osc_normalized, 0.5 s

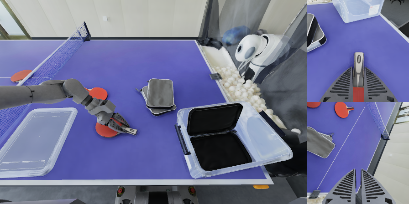R 693 -65 580, 62 28 -73, 59 43 68, 14. L 400 178 21, -17 -62 -76, -97 26 1, 31. Base. Head 0 48. Camera 50 25 650, 66 -1 -75, -1 -100 0

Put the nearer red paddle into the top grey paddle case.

[0.000, 0.000, 0.000, 0.000, 0.000, 0.000, 0.77, -0.020, 0.012, 0.046, 0.004, 0.008, -0.009, 1.00, 0.000, 0.000, 0.000, 0.000, 0.000]
